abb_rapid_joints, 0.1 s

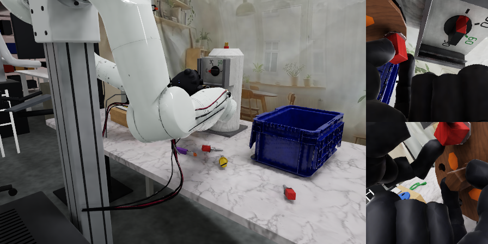R joints -85 -74 72 -86 139 34 -42, 494 -40 146, 97 21 10, 17 -93 32, 19, tips -13 -143 195, -2 -162 187, -30 -138 94, -13 -136 83, 2 -128 80. L joints 43 -56 -1 -88 113 33 6, 505 -39 197, 84 -15 -53, 26 -74 62, 16, tips -28 155 182, -18 167 177, -29 139 86, -18 136 76, 1 130 70. Camera -291 -662 371, 70 65 -29, 68 -73 0
T_ROB_R: MoveAbsJ [-85.0,-74.2,72.2,-85.8,138.9,34.5,-42.2], vmax, fine, tool0;
T_ROB_R: g_MoveTo 19.3;
T_ROB_R: Set_thumb [-13.0,-142.9,195.0];
T_ROB_R: Set_index [-2.1,-161.8,186.6];
T_ROB_R: Set_middle [-29.8,-137.6,94.4];
T_ROB_R: Set_ring [-13.3,-136.4,82.5];
T_ROB_R: Set_little [1.8,-128.4,80.1];
T_ROB_L: MoveAbsJ [43.1,-56.0,-1.3,-87.6,113.1,33.3,6.2], vmax, fine, tool0;
T_ROB_L: g_MoveTo 16.1;
T_ROB_L: Set_thumb [-27.9,154.7,182.3];
T_ROB_L: Set_index [-18.2,166.7,177.1];
T_ROB_L: Set_middle [-29.0,139.0,85.6];
T_ROB_L: Set_ring [-17.9,136.0,75.8];
T_ROB_L: Set_little [0.9,130.2,69.6];

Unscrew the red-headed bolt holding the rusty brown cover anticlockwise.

T_ROB_R: g_MoveTo 0.0;
T_ROB_R: Set_thumb [-13.1,-142.8,195.1];
T_ROB_R: Set_index [-2.1,-161.9,186.7];
T_ROB_L: MoveAbsJ [43.2,-55.3,-1.1,-89.2,113.9,33.0,4.7], vmax, fine, tool0;
T_ROB_L: g_MoveTo 0.0;
T_ROB_L: Set_thumb [-28.3,154.6,182.5];
T_ROB_L: Set_index [-18.3,166.8,177.2];
